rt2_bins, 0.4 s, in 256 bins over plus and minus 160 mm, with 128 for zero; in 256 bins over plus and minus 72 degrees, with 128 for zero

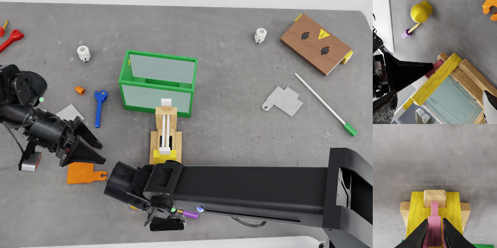R 221 7 50, 53 -4 -85, 4 100 -2, 10. L 252 144 101, -24 -78 -57, 73 25 -64, 70. Camera 1 4 704, 46 -7 -89, -4 -100 5

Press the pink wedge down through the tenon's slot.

0 135 132 139 129 121 128 206 128 128 128 128 128 128 98
